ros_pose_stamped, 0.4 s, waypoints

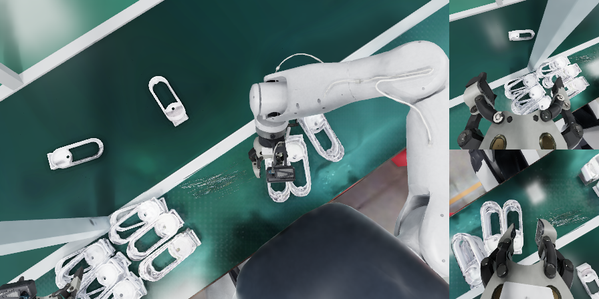R 264 -127 129, -52 34 -78, 51 86 3, 42. L 347 442 243, 74 -33 -59, -38 -92 3, 121. Camera 239 29 1196, 13 -9 -99, -56 -83 0
right_pose: {position: {x: 0.2643, y: -0.1274, z: 0.1288}, orientation: {x: -0.248, y: -0.911, z: -0.101, w: 0.314}}
right_gripper: {position: 0.0423}
left_pose: {position: {x: 0.3473, y: 0.4420, z: 0.2429}, orientation: {x: 0.877, y: -0.167, z: 0.439, w: 0.103}}
left_gripper: {position: 0.1206}

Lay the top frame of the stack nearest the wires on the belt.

right_pose: {position: {x: 0.2667, y: -0.1392, z: 0.1264}, orientation: {x: -0.231, y: -0.920, z: -0.078, w: 0.308}}
right_gripper: {position: 0.0275}
